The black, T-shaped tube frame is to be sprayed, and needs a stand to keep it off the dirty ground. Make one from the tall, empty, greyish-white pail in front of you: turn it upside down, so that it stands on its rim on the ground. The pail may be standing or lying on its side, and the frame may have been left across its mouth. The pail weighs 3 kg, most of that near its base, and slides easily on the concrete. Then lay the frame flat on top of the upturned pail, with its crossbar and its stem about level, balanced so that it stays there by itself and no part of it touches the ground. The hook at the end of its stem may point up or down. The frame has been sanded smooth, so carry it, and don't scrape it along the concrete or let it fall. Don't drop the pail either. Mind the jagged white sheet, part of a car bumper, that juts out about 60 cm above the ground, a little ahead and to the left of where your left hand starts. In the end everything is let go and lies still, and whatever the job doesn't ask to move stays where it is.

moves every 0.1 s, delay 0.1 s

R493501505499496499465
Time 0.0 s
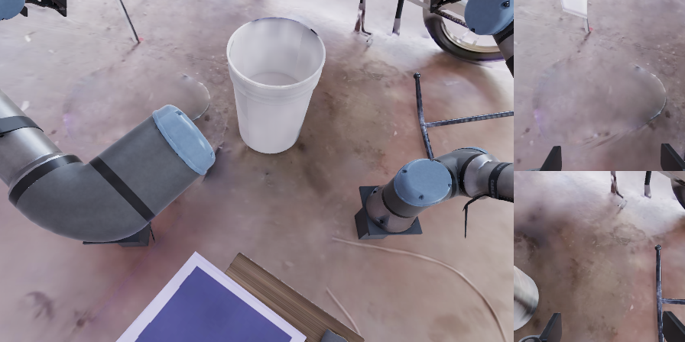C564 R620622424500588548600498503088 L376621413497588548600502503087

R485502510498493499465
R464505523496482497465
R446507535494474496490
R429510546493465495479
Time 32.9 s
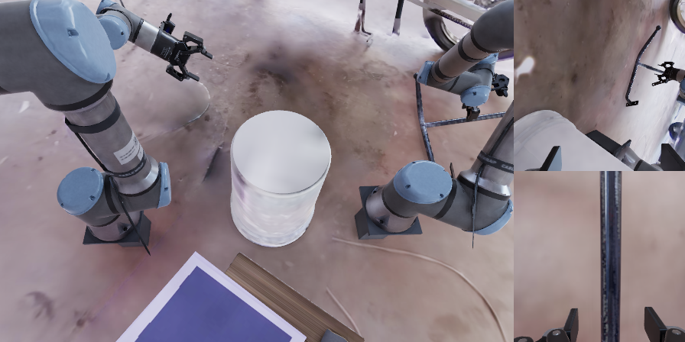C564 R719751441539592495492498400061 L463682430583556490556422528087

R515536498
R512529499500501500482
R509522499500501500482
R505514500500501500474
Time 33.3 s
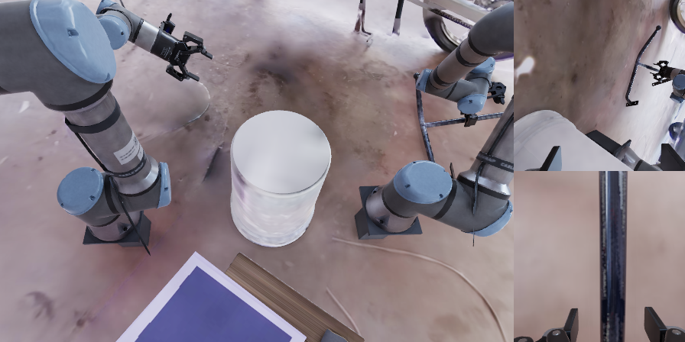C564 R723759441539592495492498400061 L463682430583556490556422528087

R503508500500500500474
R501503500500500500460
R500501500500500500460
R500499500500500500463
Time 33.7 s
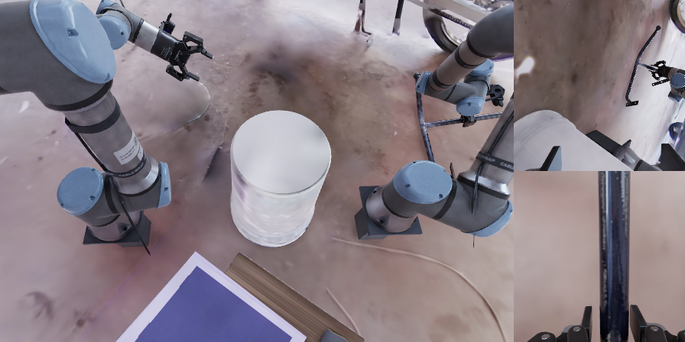C564 R724762441538592495491498400036 L463682430583556490556422528087

R499497500500500500464
R499497501500500500477
R499498501500500500476
R499498501500500500476
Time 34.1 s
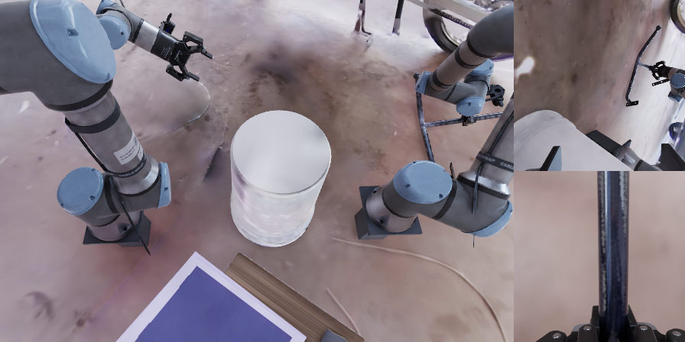C564 R724762440538592494491498400024 L463682430583556490556422528087

R499498501
R499498501
R499498501
R499498501
R499498501
R500498501
R500498502
R500498502
R501498502
R501498501
R501494501
R501489501
R500477501
R500466501
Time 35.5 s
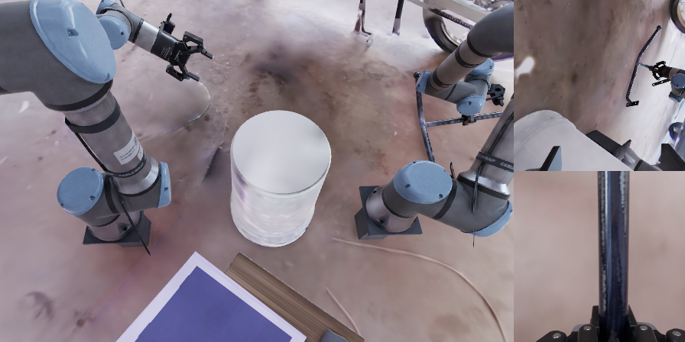C564 R724761440538592494491497400024 L463682430583556490556422528087

R496456501
R493448501
R482442502501499500490
R472439503501498501490
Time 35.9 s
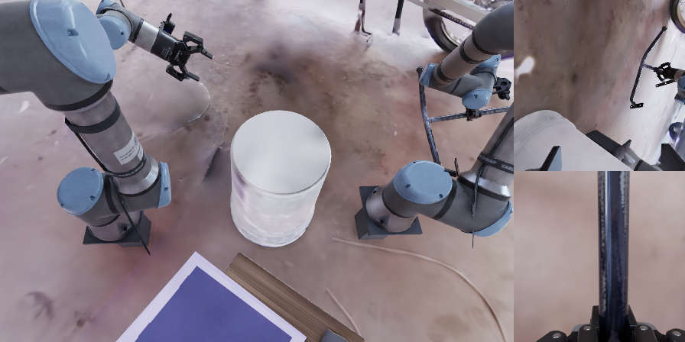C564 R723753440538592494491497400024 L463682430583556490556422528087

R458435504501497501490
R446433505501496502490
R436431506500495502490
R429429506500494503490
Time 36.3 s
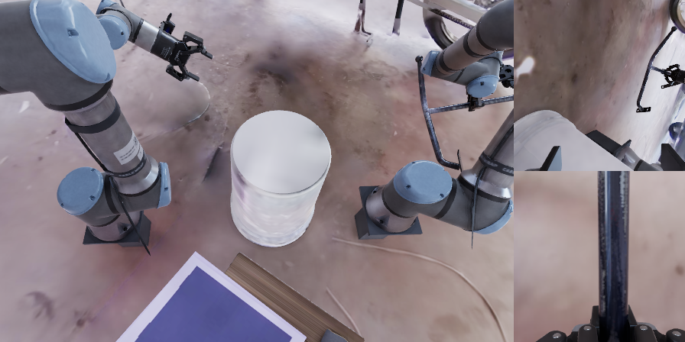C564 R714736441538593496494498400024 L463682430583556490556422528087

R426428507500494503490
R424428507500494503490
R423427507500494504490
R423427507501494504490
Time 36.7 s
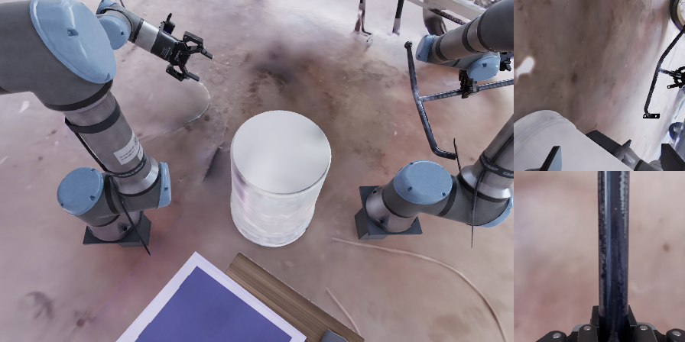C564 R696719443535593497499498400024 L463682430583556490556422528087

R423427507501493504490
R423427507501493504490
R423427507500493504490
R423426508500493504490
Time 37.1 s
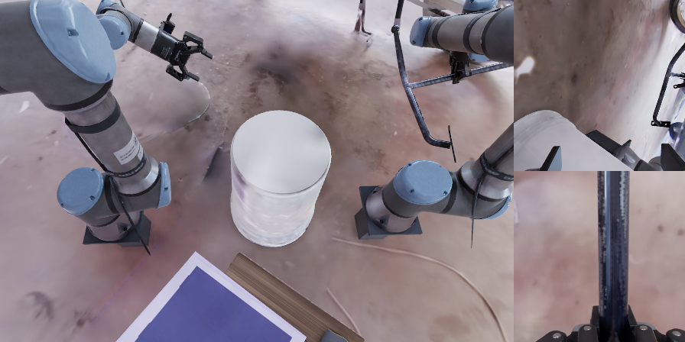C564 R678702445532595499504498400024 L463682430583556490556422528087

R423425508500493504490
R423425507500492504490
R422425506500492504490
R422425505500492504490
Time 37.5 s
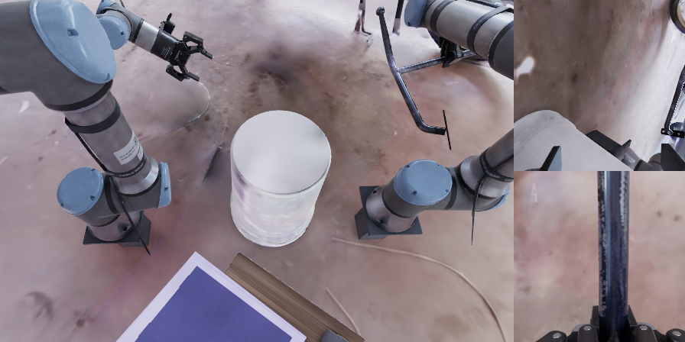C564 R661686447530595501509498400024 L463682430583556490556422528087

R421426503500492505490
R420427502500491505490
R419428499500491505490
R418429497500491505490
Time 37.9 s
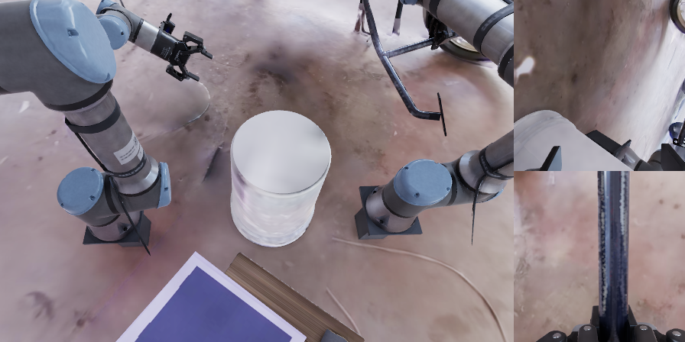C564 R642669448526596502516498401024 L463682430583556490556422528087

R417431494500490506490
R416433491499490506490
R415436487499489506490
R414439483499489506490
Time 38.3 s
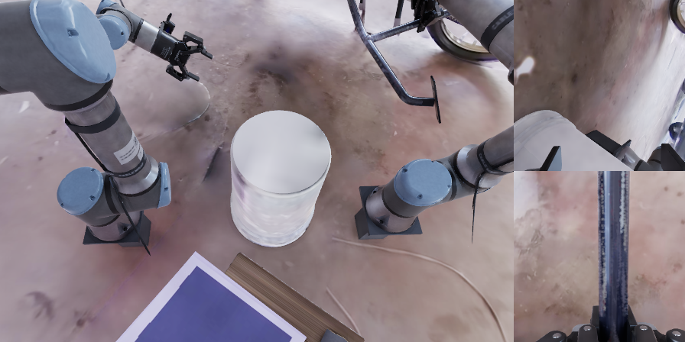C564 R620650447521598504525499403024 L463682430583556490556422528087

R412444477499488506490
R412448472498488507490
R411455465498487507490
R411460459498487507490
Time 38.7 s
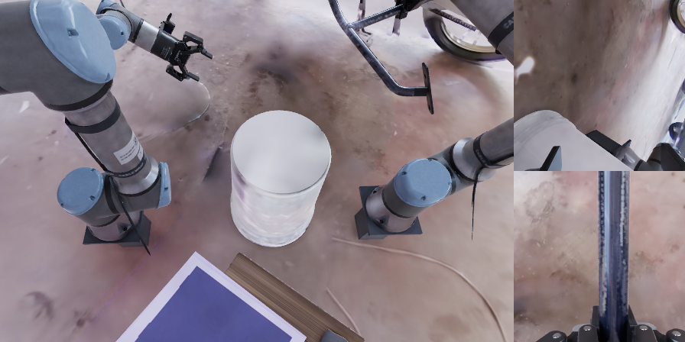C564 R599637442516599505535499406024 L463682430583556490556422528087

R412468452498486507490
R412475447498486506490
R414483441497485506490
R416490437497485506490
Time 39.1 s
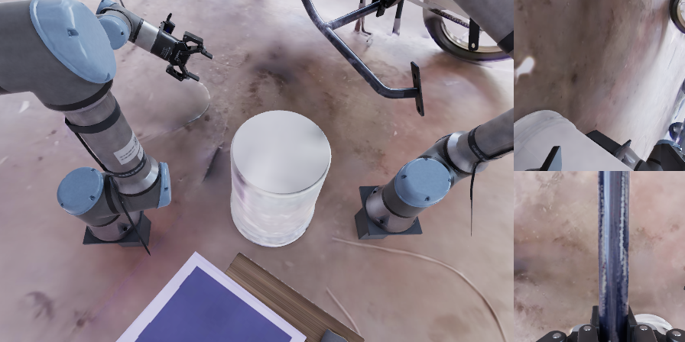C564 R578629431510599504545499411024 L463682430583556490556422528087

R419498433497485505490
R422505430497485505490
R425512427497485504490
R428518425498485504490
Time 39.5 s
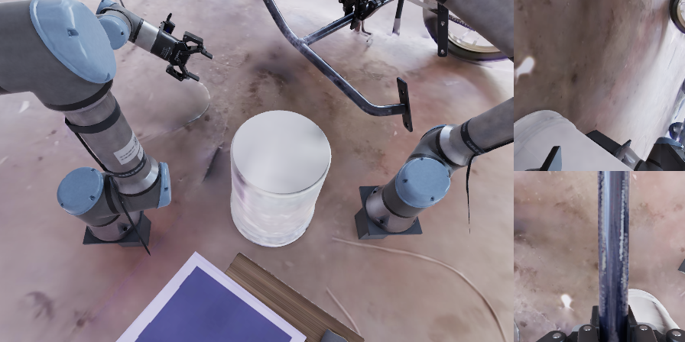C564 R558628415505600503556499417024 L463682430583556490556422528087

R430524423498485503490
R433528422498485503490
R436533422498485503490
R439536422498485502490
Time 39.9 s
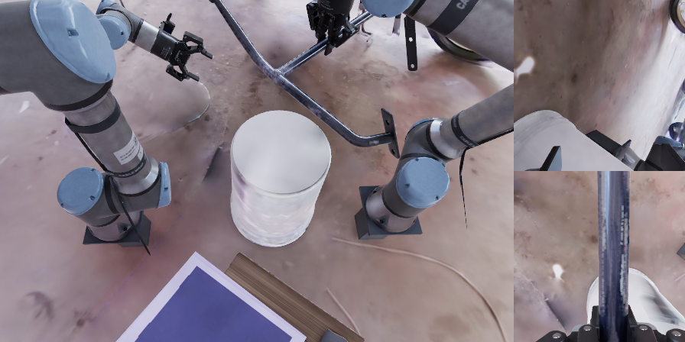C564 R541633397502600501566500425024 L463682430583556490556422528087

R444541426499486502490
R448544429499487501490
R458545441499489501490
R466545451499491501490
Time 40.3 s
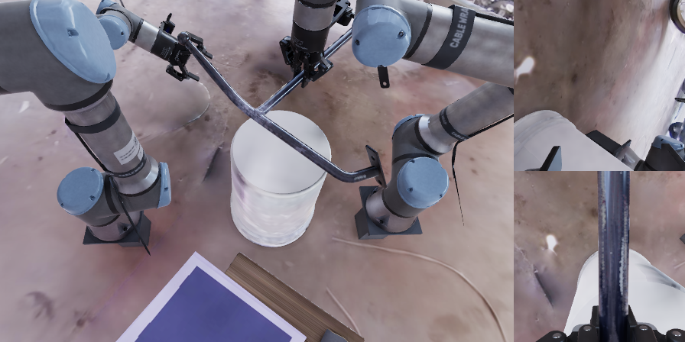C564 R527643380501600501574500433024 L463682430583556490556422528087

R476538466499493501490
R483531477500496500490
R489520486
R493512492
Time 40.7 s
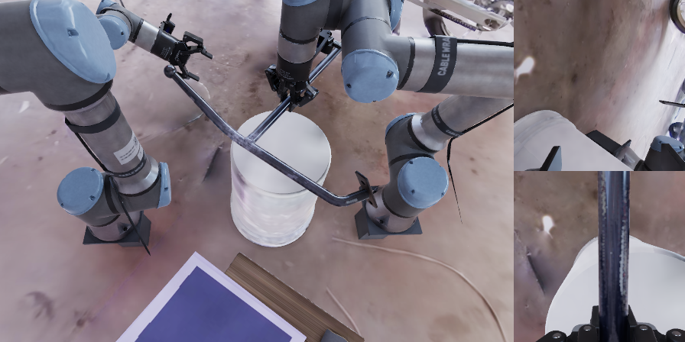C564 R521651371500600500578500438024 L463682430583556490556422528087

R496506496
R498503498
R498502499
hold
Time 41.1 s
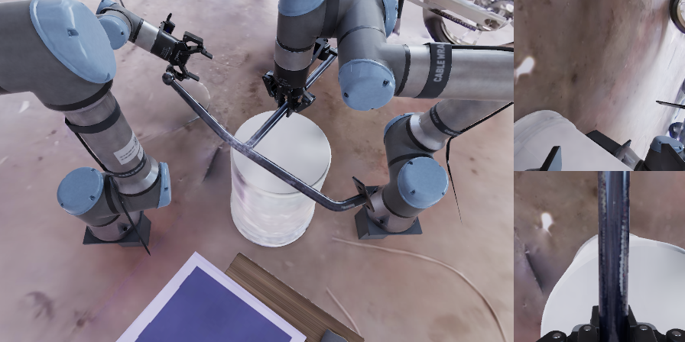C564 R520654369500600500579500438024 L463682430583556490556422528087

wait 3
R499505500
R499511499
R498521498
R498530497
R498532497
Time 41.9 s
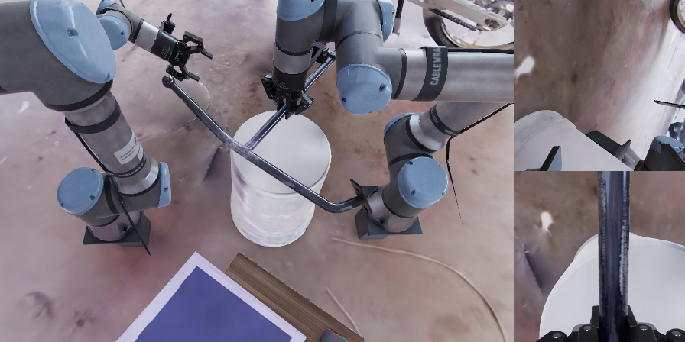C564 R519657368500600500579500438024 L463682430583556490556422528087

R499532498
R500526499
R500520499
R500513499
